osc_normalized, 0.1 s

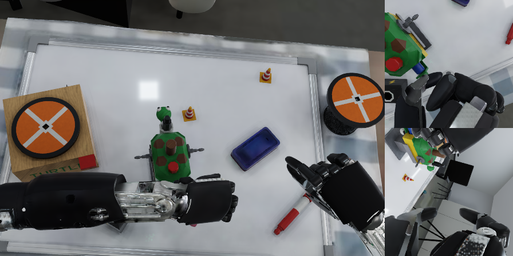R 362 -111 260, 56 79 -26, -7 36 93, 31, tips 16 18 147, -2 71 141, -6 41 89, -15 37 86, -37 37 81. L 322 2 150, 13 -7 -99, -36 -93 2, 16, tips 40 25 134, 54 67 122, 45 47 85, 53 47 79, 68 35 63. Camera 133 65 881, 39 -3 -92, 12 -99 8

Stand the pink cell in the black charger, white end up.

[0.000, 0.000, 0.000, 0.000, 0.000, 0.000, 0.26, 0.000, 0.000, 0.000, 0.000, 0.000, 0.000, 0.000, 0.000, 0.000, 0.000, 0.000, 0.000, 0.000, 0.000, 0.000, -0.013, 0.077, 0.053, -0.058, -0.112, -0.001, 1.00, 0.000, 0.000, 0.000, 0.000, 0.000, 0.000, 0.000, 0.000, 0.000, 0.000, 0.000, 0.000, 0.000, 0.000, 0.000]
